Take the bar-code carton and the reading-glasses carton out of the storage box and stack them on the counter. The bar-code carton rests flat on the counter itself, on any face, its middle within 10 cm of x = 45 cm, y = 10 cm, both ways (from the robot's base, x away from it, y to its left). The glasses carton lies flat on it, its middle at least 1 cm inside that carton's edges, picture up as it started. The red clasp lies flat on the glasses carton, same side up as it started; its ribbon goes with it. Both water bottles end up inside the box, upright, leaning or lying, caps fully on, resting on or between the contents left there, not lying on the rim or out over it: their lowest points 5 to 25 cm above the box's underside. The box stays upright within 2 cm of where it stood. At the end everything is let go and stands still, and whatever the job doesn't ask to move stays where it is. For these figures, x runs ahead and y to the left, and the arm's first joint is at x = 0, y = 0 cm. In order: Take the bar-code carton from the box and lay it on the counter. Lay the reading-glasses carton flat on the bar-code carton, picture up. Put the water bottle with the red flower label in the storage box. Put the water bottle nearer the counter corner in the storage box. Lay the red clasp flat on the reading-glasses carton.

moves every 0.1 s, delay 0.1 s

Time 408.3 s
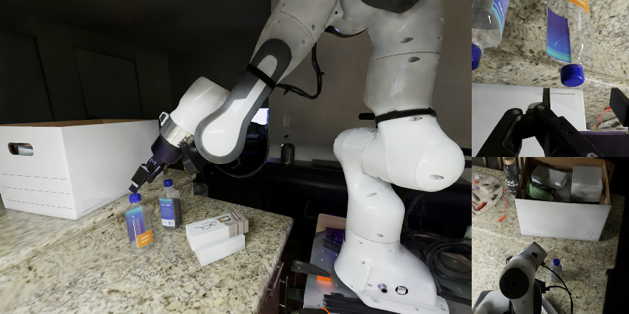C513 R433550374435575509487500401065e565444359

R485525503
R481525504
R479523506
R477520507
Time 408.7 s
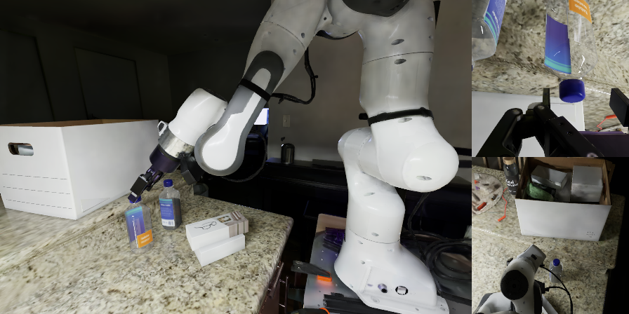C513 R431557373435575509489502401065e560446358

R476518504
R480512501499501500460
R485507499499501500460
R489502499499501501460
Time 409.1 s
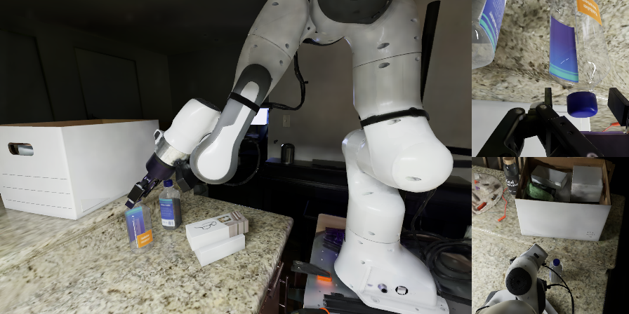C513 R427562375435576509489502401051e553449360

R492499499498501501460
R493499500498502501460
R494499501499502500470
R494499501499501500471
